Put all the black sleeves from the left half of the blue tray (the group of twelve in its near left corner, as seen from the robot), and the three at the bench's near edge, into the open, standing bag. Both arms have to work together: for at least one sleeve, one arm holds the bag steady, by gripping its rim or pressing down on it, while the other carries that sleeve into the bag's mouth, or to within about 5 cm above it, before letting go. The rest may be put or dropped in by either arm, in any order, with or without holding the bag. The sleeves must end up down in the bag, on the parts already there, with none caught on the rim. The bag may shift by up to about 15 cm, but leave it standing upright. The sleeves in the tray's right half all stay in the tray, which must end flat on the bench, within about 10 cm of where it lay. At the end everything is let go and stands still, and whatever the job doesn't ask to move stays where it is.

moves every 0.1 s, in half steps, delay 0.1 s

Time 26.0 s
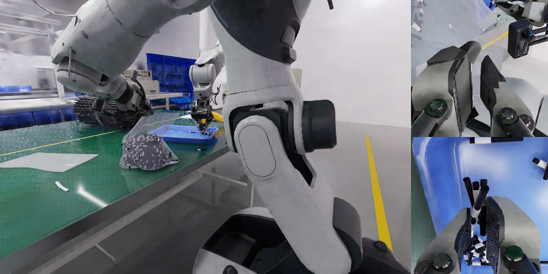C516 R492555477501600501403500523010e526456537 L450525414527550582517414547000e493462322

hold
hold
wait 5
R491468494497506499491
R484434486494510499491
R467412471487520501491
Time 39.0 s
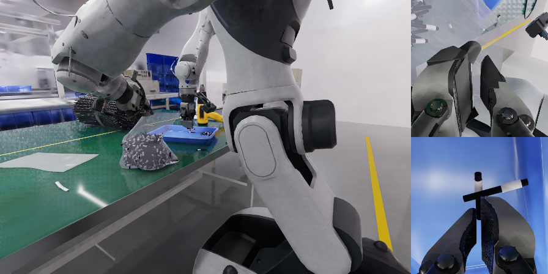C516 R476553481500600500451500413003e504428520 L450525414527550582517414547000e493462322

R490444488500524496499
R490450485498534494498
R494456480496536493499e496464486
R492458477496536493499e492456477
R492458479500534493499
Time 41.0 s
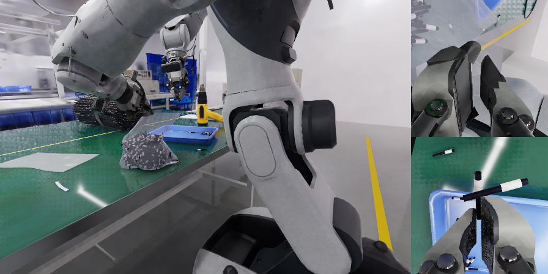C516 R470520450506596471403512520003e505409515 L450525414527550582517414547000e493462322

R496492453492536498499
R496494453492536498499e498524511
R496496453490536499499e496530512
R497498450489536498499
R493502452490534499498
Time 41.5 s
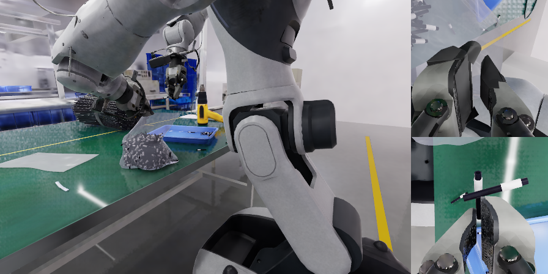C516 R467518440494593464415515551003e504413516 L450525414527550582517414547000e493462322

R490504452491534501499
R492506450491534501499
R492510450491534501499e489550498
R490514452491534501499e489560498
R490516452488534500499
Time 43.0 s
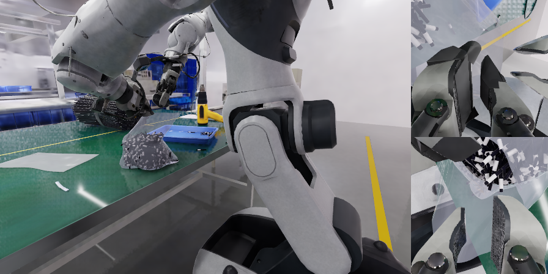C516 R458522421473588462447520582018e500430511 L450525414527550582517414547000e493462322

hold
hold
R508472509
R515444519
R504454517
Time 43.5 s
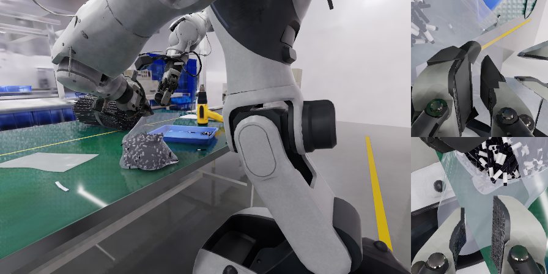C516 R460519422474589462447520582018e500429512 L450525414527550582517414547000e493462322

R496480509
R498498504
R498498504
R497498502
R497498502
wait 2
R514502526502504499506
R531504552503508498506
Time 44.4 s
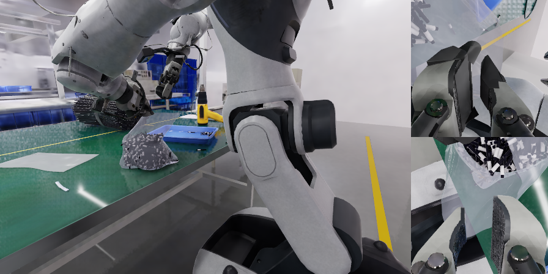C516 R461515424473589462447519583019e502426516 L450525414527550582517414547000e493462322

R537510566507514493511
R537514569509518492508
R535514563509518492505e524508537
R534518561509520492509e523512535
R534524561508520490508
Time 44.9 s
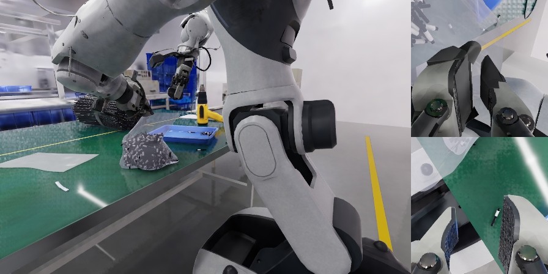C516 R469518440474592472460516590032e507425525 L450525414527550582517414547000e493462322

R535526558508518490505
R533530560510520489509
R532532558509522487508
R531534556507520488506
R530540554507520488508
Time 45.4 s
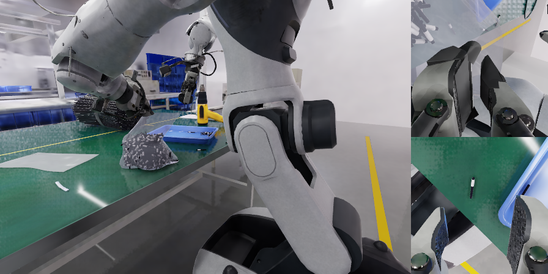C516 R476524455478596484478511597045e512428531 L450525414527550582517414547000e493462322

R532546553507522488507e513508513
R529544550506520487505e508504509
R526548552507520488500
R522554550507522488500
R529558541506522487500e503522501
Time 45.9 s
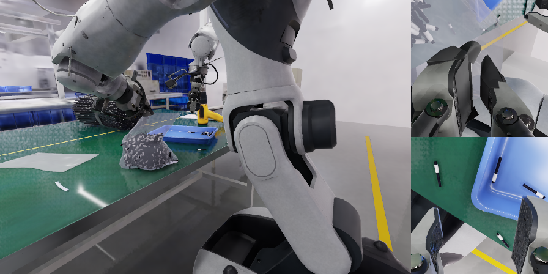C516 R482534467485599493497507600053e515431535 L450525414527550582517414547000e493462322

R526562533505522485500e496522493
R520566528506520487500
R519564519504518488500
R515542509502512492500
R511536502501508494500e483502480
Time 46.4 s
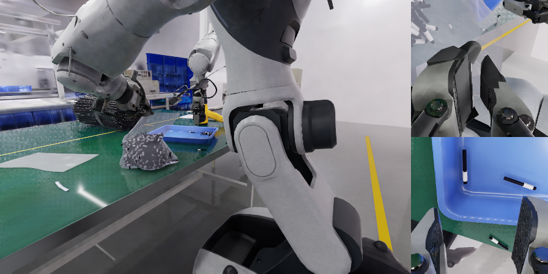C516 R487548475495600498515502599053e516439534 L450525414527550582517414547000e493462322

R507536500501506494500e475496476
R505534504503502498500
R503526501502504499500
R510524496e483498480
R506520498501502497500e477488475
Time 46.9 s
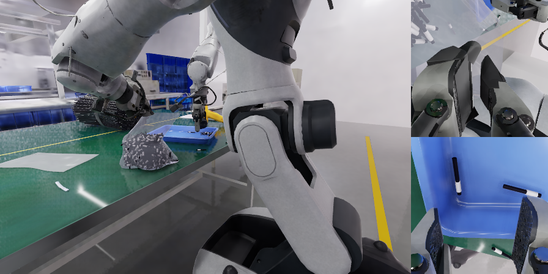C516 R488555475498600499521501598053e513441531 L450525414527550582517414547000e493462322

R500516504
R499514503502502499500
R502514499
R505516497e481490477
R503512498501502497500e477482472
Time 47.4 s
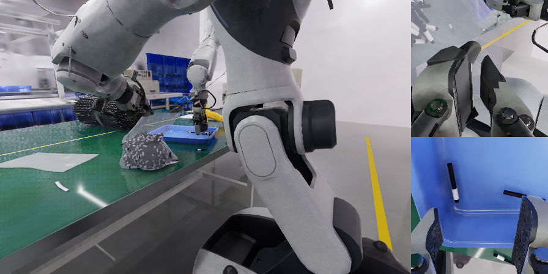C516 R490559475500600499524501597053e510440528 L450525414527550582517414547000e493462322

R498506504
R495502503
hold
hold
R501510497
R498518494
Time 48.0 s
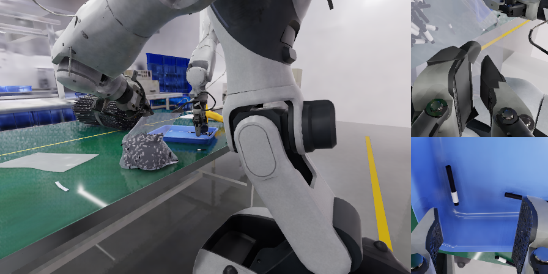C516 R489560475501600500524500597053e507438524 L450525414527550582517414547000e493462322

R502520492
R502518492e487502480
R502518496e486496478
R499516503
R501514502
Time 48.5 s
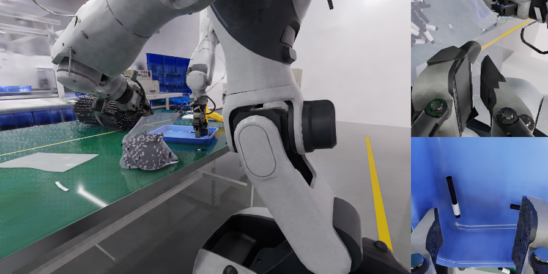C516 R489564474501600500524500597053e506440521 L450525414527550582517414547000e493462322

R503514501
R504512500
R503510498
R503510498e491496487
R503510498e491496487
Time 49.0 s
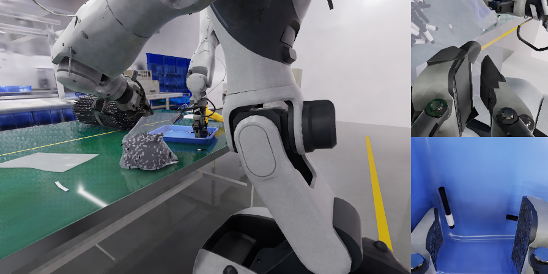C516 R489567476501600500525500597053e505441521 L450525414527550582517414547000e493462322

R502508496
R502506496
R502506496498498501460
R501504494498498501460
R502502496500500500460
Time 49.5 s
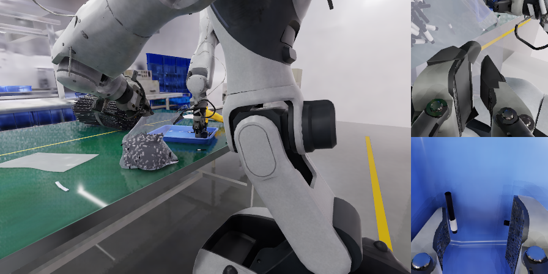C516 R489568476500600500524500597033e504440519 L450525414527550582517414547000e493462322

R500500500
R500500500500500500516
R502500499500500500521
R502500499500500500516
hold
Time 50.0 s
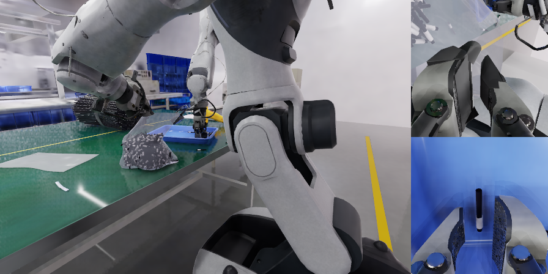C516 R489568476500600500524500597021e504440519 L450525414527550582517414547000e493462322

hold
hold
R500502500500500500478
R500504500500500500478
R502504499500500500488
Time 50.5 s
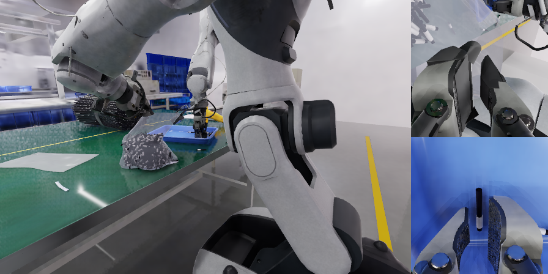C516 R490568476500600500524500597013e504440519 L450525414527550582517414547000e493462322

hold
R502488499
R502476496
R499436498
R497406502
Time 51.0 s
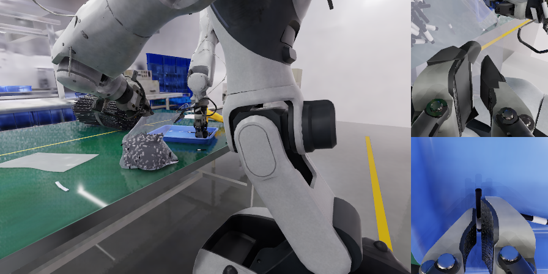C516 R490566475501600500523500597003e504439519 L450525414527550582517414547000e493462322

R492432503
R492476503
hold
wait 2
R492464495499494503498
R483428487498486508498
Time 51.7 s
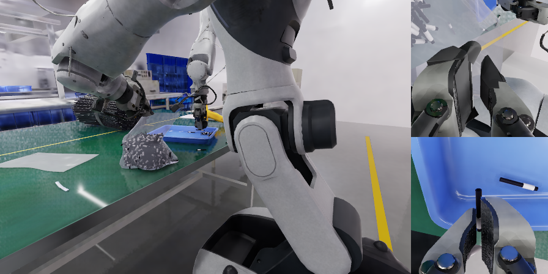C516 R490553475500600500523500597003e506428522 L450525414527550582517414547000e493462322

R469404470496476517498
R466400458494468520498
R463408438492464521498
R461416428492464521498
R461428416491466520498
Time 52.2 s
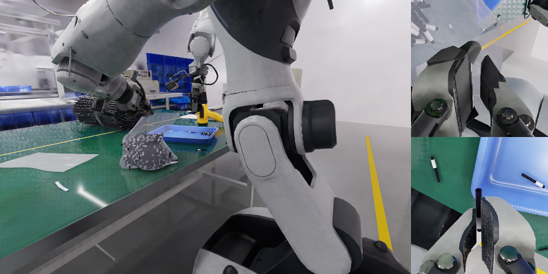C516 R483532464487599494499506600003e507413520 L450525414527550582517414547000e493462322

R459438413490466518498
R463456419491470515498
R465470430491476513498
R469478437490478511498
R466484436490478511498
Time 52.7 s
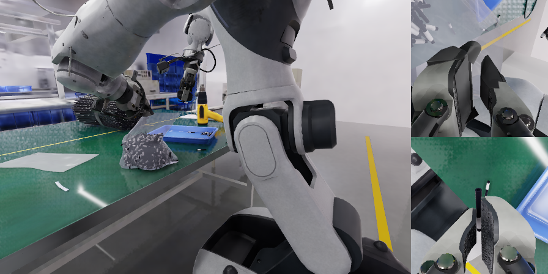C516 R474520445477595480473513595003e505406513 L450525414527550582517414547000e493462322

R463490434490480511498e484524482
R464494433492480510498e481534486
R468504431488480508498
R465512430488478508498
R464516440490480506498
